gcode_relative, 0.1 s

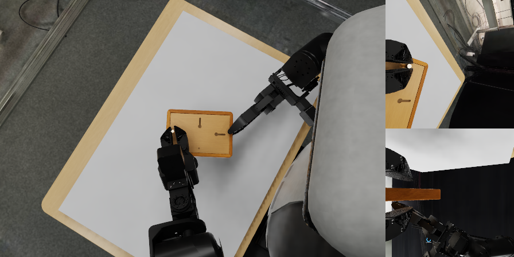R 199 -100 139, 34 94 1, -1 0 100, 46. L 326 -25 174, 52 -63 -58, -74 -67 6, 6. Camera 203 89 1025, 10 -16 -98, -86 -50 0

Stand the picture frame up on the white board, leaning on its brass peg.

T1 G91 G1 X1.2 Y3.4 Z-0.4 A-0.1 B0.0 C0.1 S45.5
T2 G91 G1 X0.0 Y0.0 Z0.0 A0.0 B0.0 C0.0 S0.0
